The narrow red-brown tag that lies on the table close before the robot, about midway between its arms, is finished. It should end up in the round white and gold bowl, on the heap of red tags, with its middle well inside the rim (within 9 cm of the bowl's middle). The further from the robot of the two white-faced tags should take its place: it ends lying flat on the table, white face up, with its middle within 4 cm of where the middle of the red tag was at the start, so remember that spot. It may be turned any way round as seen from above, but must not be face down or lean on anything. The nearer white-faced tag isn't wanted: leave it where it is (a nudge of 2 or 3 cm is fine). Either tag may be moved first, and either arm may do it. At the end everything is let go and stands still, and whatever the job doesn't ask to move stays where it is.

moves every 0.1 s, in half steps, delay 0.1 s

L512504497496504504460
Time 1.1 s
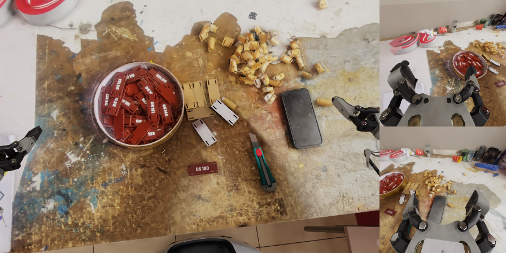C572 R585644319463524590593503537121e592672200 L416638302515526595599501484121e440668187

L526508496493508507460
L571522490482522519460
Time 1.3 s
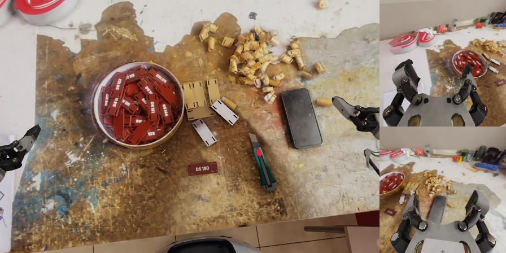C572 R585644319463524590593503537121e592672200 L418639302517528594598503482089e439668187

L608538483471532530460
L630544481469538535470
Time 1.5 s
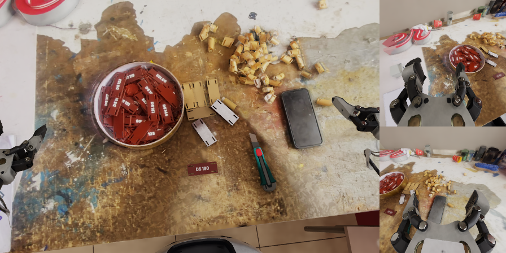C572 R585644319463524590593503537121e592672200 L428643300523540588595510471063e436667187

L636546480467540535484e416472515
L636548480465542535500e404460538
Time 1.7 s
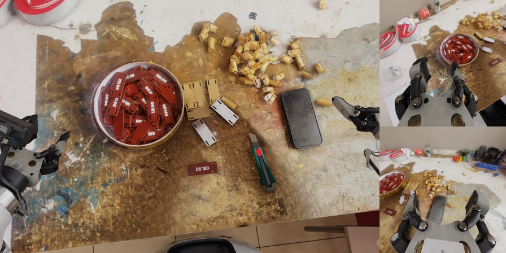C572 R585644319463524590593503537121e592672200 L442648298529554579589516457048e429665188

L634554478464544539500
L632556481467544537500
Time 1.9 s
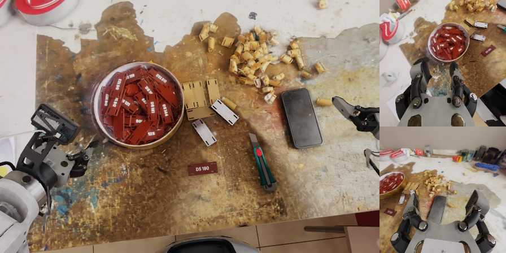C572 R585644319463524590593503537121e592672200 L455655295531568566578521441047e420660194

L632556481467542537500e387388623
L618566480466542541500e411364649
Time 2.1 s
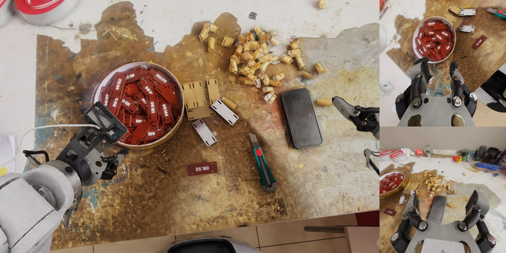C572 R585644319463524590593503537121e592672200 L470660293532579552566521428047e412652206

L616572482466542543500
L612578484464542543500
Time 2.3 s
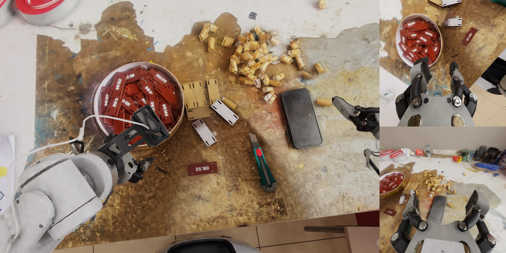C572 R585644319463524590593503537121e592672200 L482668290527589537552519417047e408640221

L610578486466542541500e575392657
L593582492470540540500
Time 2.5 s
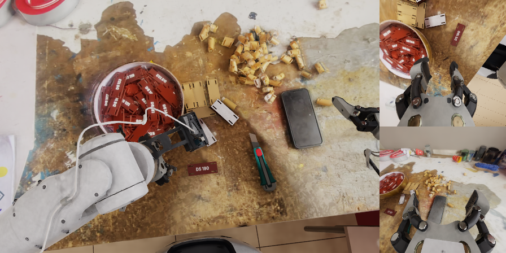C572 R585644319463524590593503537121e592672200 L494676288519596520536512407047e415630236

L583588495470538540500
L565582492475528530500e616464568
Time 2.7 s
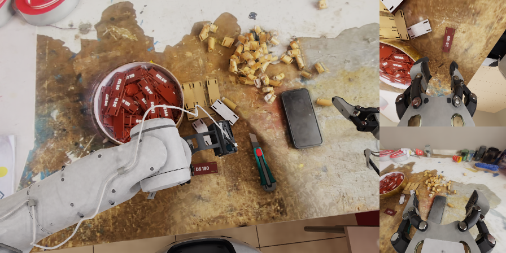C572 R585644319463524590593503537121e592672200 L503685286509599507521505402047e426624247

L544568500484518523500
L520544502493508511500
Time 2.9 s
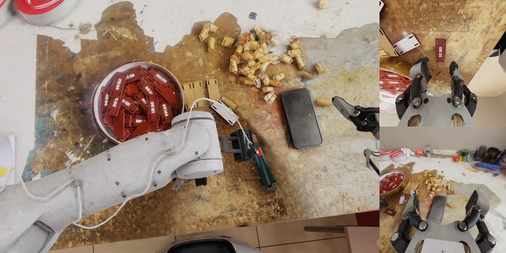C572 R585644319463524590593503537121e592672200 L508692286501600501513501401047e436623252

L512526499
L502512500e505478508
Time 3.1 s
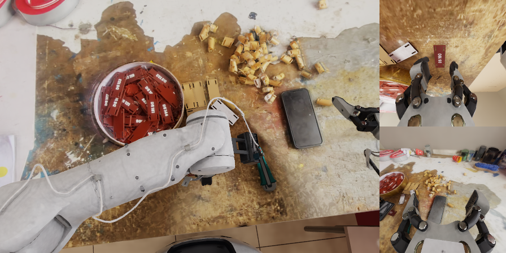C572 R585644319463524590593503537121e592672200 L509695286500600500512500401047e439622253

L500506496e503476510
L495498506
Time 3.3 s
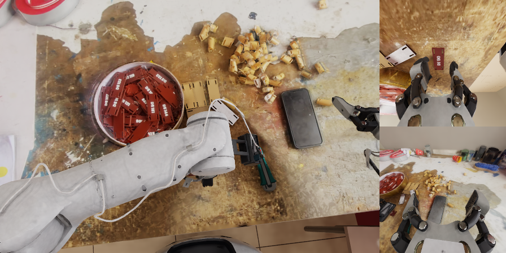C572 R585644319463524590593503537121e592672200 L510695286500600500512500401047e439621253

L498500500
L500502500
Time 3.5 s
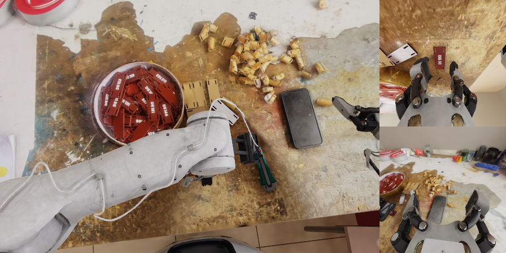C572 R585644319463524590593503537121e592672200 L509695286499600500512500401047e439620254

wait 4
L500502500
L500508500
L498514500498500502500e507476509
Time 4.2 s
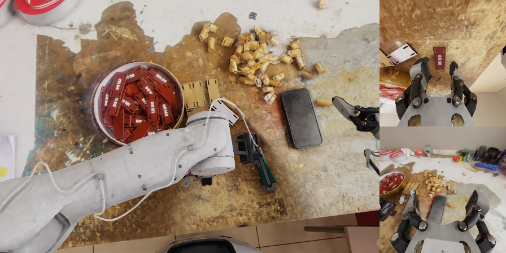C572 R585644319463524590593503537121e592672200 L510696286500600500512500401047e439619254

L498518498e509470511
L493514505
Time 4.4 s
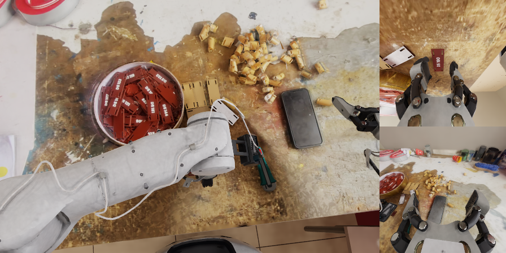C572 R585644319463524590593503537121e592672200 L510698286499600499512499401047e440618254

L496514502
L498512500e504486504
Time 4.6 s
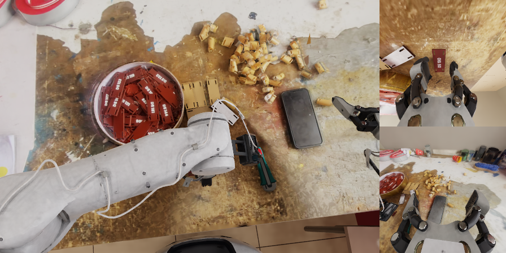C572 R585644319463524590593503537121e592672200 L509699286499600499512499401047e440616255

L500512498e504488504
L498506504
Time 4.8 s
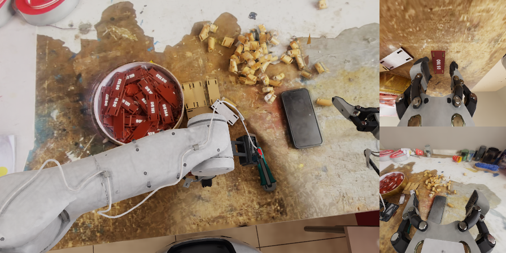C572 R585644319463524590593503537121e592672200 L510700286499600499512499401047e441615255

L498506500
L496506500500500500494
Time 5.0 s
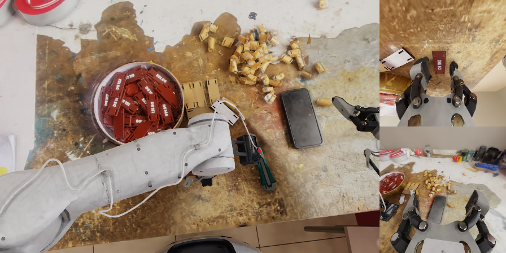C572 R585644319463524590593503537121e592672200 L510700286499600499512499401047e441615255

L496506500500500500494
L496504498500500502489
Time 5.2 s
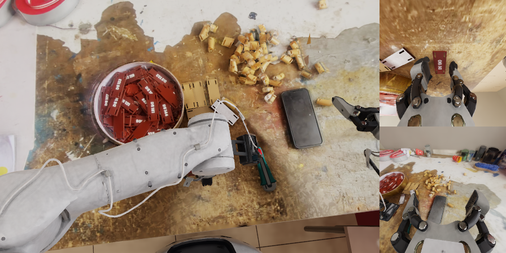C572 R585644319463524590593503537121e592672200 L510700287499600500512500401042e441615255

L496504496498500502489e505472507
L497504494498500502489e505472507
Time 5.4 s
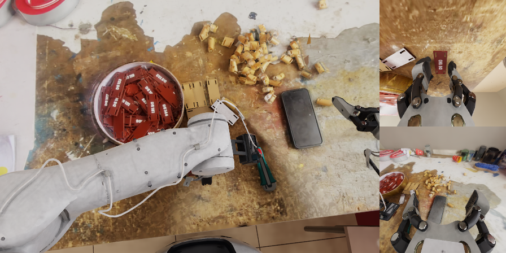C572 R585644319463524590593503537121e592672200 L510700286500600499513499401035e441613256

L494504497500502502489
L496504496500500500489
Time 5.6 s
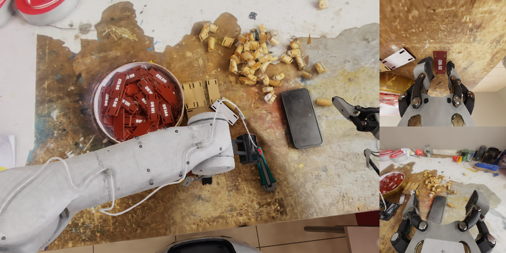C572 R585644319463524590593503537121e592672200 L510700287499600500512500401028e442612256

L498504496498500500489
L500500500500500500489
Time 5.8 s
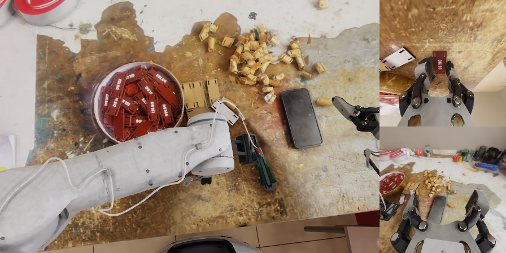C572 R585644319463524590593503537121e592672200 L509700287499600500512500401027e442612256

L500500500500500500494
L500500500500500500494
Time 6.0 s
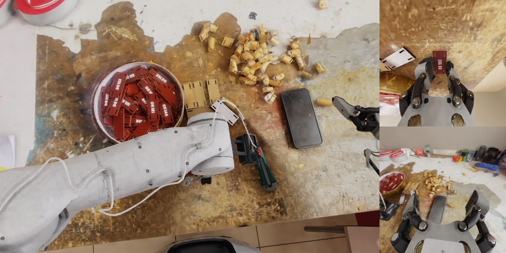C572 R585644319463524590593503537121e592672200 L509700287499600500512500401027e441612256

L500500500500500500494
L500500500500500500504
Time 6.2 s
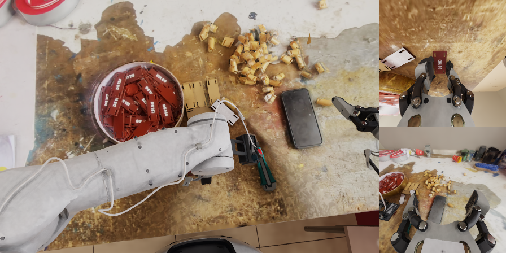C572 R585644319463524590593503537121e592672200 L509700287499600500512500401027e441612256

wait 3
L500490500500500500490
L498480500
L487444515
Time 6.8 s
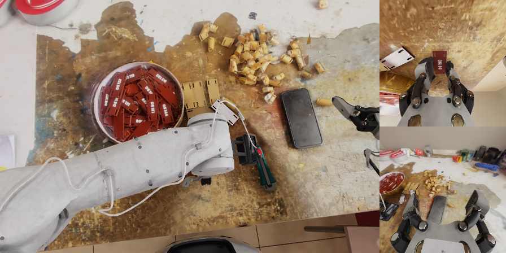C572 R585644319463524590593503537121e592672200 L509699286498600499512499401027e441611256

L477414530e480430504
L457412554e474422502
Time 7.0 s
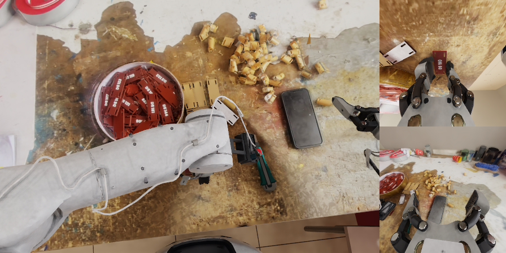C572 R585644319463524590593503537121e592672200 L507691288499600498512498401027e439606257

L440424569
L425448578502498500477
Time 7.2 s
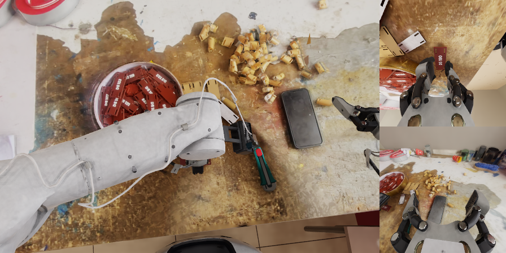C572 R585644319463524590593503537121e592672200 L501684294499600499511499401018e436601256

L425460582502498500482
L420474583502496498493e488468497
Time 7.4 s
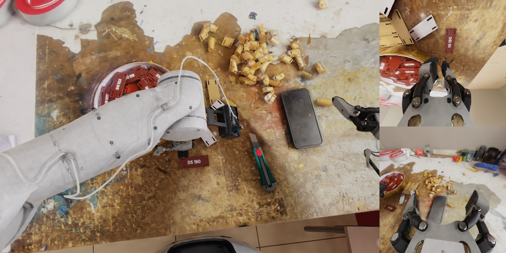C572 R585644319463524590593503537121e592672200 L493681301498600499510499401000e433598256

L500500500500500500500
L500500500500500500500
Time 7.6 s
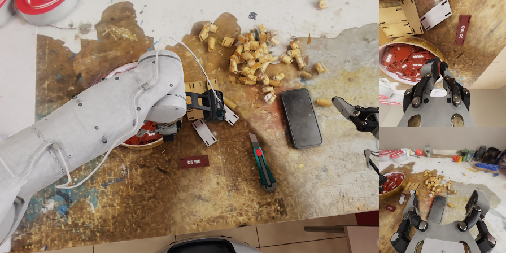C572 R585644319463524590593503537121e592672200 L488680305498600500513500401000e433596256

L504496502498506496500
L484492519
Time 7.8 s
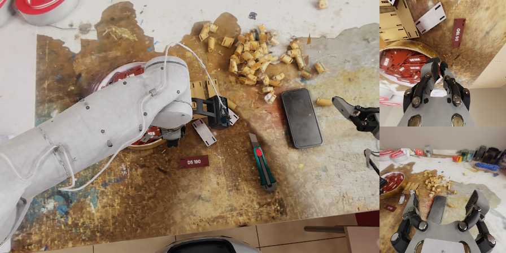C572 R585644319463524590593503537121e592672200 L489681305499600499510499401000e433596256

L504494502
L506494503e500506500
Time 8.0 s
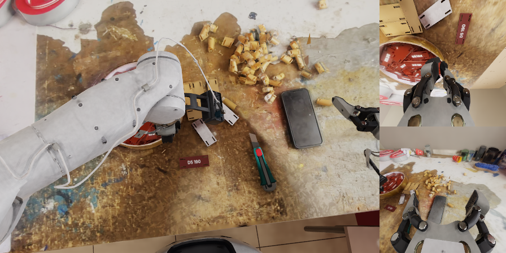C572 R585644319463524590593503537121e592672200 L489681305499600499510499401000e433596255

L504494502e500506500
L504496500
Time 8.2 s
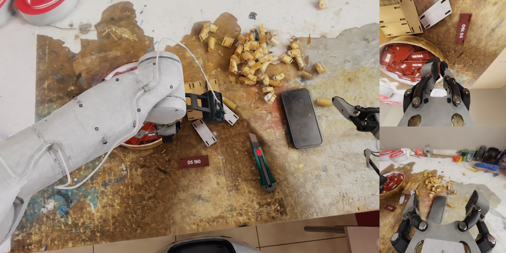C572 R585644319463524590593503537121e592672200 L489680305499600499510499401000e432597255

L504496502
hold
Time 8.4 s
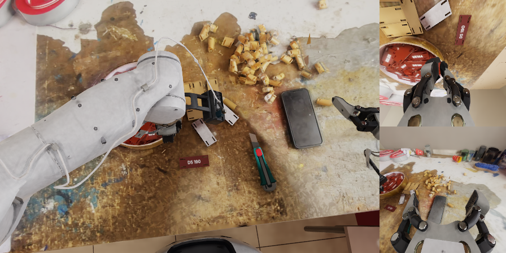C572 R585644319463524590593503537121e592672200 L489680305500600499511499401000e432597255

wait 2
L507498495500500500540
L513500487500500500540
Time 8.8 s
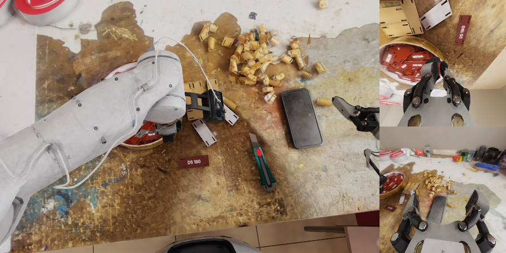C572 R585644319463524590593503537121e592672200 L489680305500600499511499401009e432597255

L537508463500500500537
L557514445500500500518e522484506
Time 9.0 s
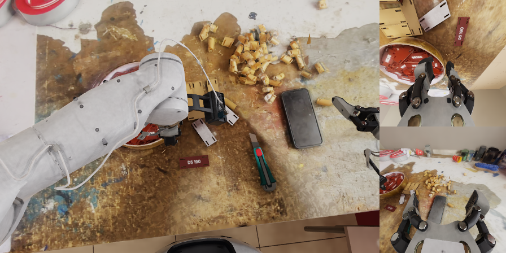C572 R585644319463524590593503537121e592672200 L492680303499600500512500401041e433596256

L562536439500502500506e529494509
L549552450
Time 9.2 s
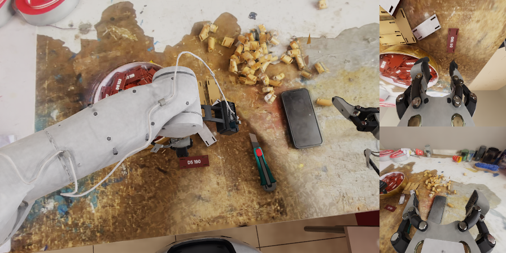C572 R585644319463524590593503537121e592672200 L499683297500600500512500401046e436596256

L533558463
L523556472
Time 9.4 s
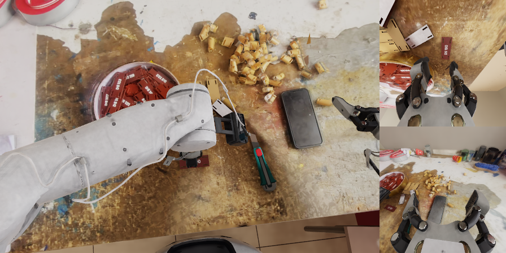C572 R585644319463524590593503537121e592672200 L503689293500600500511500401046e438598257

L509538485
L503522492
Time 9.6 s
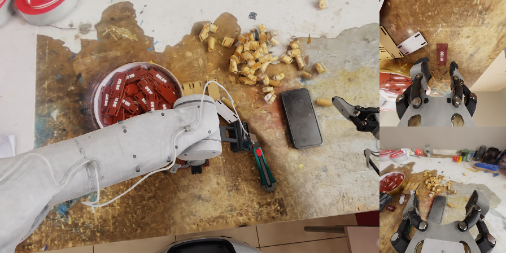C572 R585644319463524590593503537121e592672200 L504693291500600500511500401046e439600257

L500510500
L500506500
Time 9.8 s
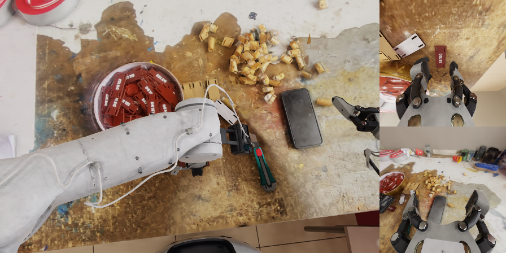C572 R585644319463524590593503537121e592672200 L504694291500600500511500401046e440600257

hold
hold
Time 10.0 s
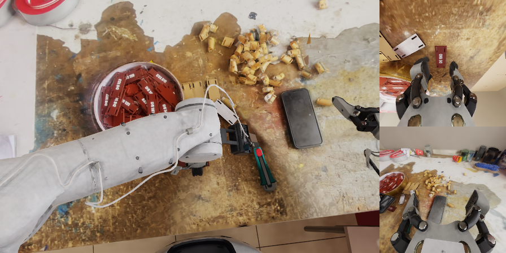C572 R585644319463524590593503537121e592672200 L504694291500600500511500401046e440601257

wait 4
L498504498
L498510498
L498514496
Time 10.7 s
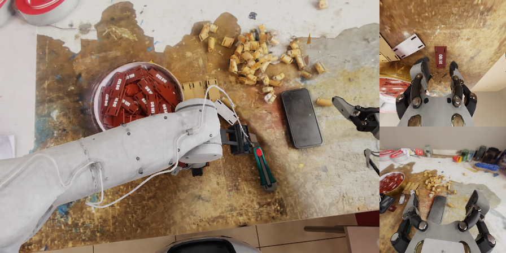C572 R585644319463524590593503537121e592672200 L504695291500600500511500401046e440601257

L496516496
L498516498
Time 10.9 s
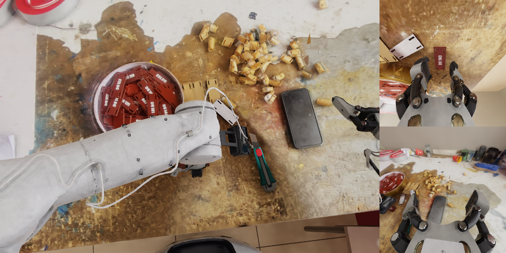C572 R585644319463524590593503537121e592672200 L504696290500600500511500401046e440602257

L498516498
L498516498
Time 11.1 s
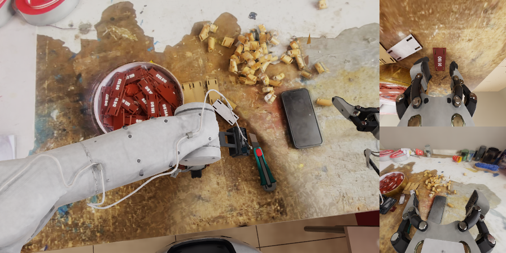C572 R585644319463524590593503537121e592672200 L504698290500600500511500401046e440603257

L498516500
L500514500
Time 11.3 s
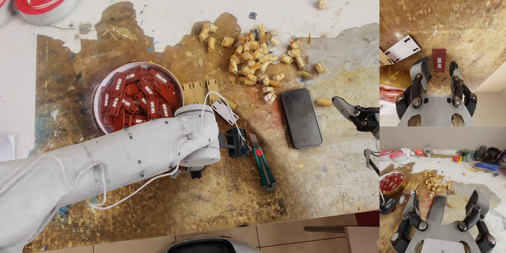C572 R585644319463524590593503537121e592672200 L504700290500600500511500401046e440603257

L500510500
L500508498
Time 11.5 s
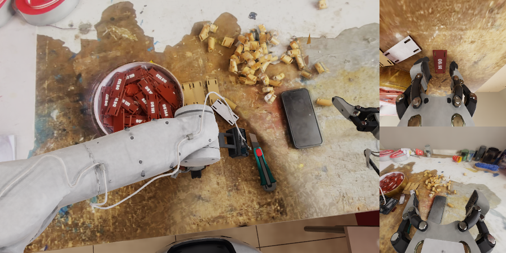C572 R585644319463524590593503537121e592672200 L504700291500600500511500401046e441604257

L498506496
L497500494498500502494
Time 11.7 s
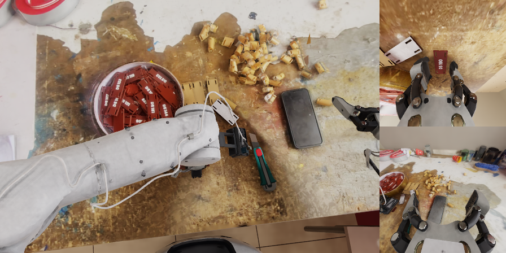C572 R585644319463524590593503537121e592672200 L504700291500600500511500401046e441604257

L497498494498500502494
L496498496500502500489
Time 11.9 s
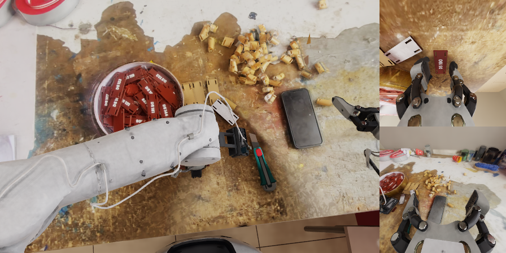C572 R585644319463524590593503537121e592672200 L504700291499600500512500401042e441604257

L498500496500502500489
L498500498500500500489
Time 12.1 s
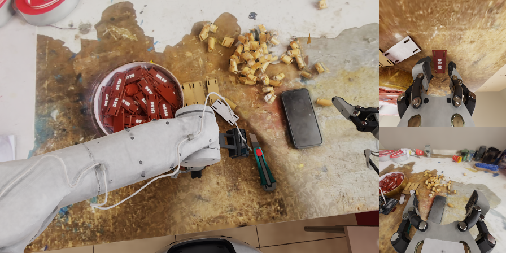C572 R585644319463524590593503537121e592672200 L504700290499600500511500401034e440604257

L498500498500500500489
L498500498498500500489
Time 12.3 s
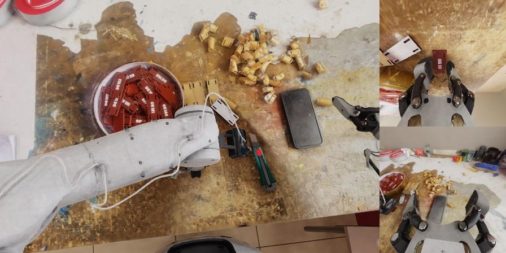C572 R585644319463524590593503537121e592672200 L504700290499600500511500401027e440604257

L500500500498500500489
L500500500500500500494
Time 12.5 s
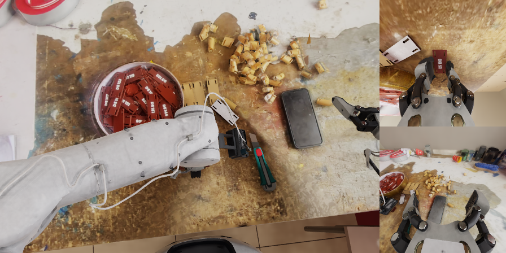C572 R585644319463524590593503537121e592672200 L504700290500600500511500401027e440604257

L500500500500500500494
L500500500500500500494
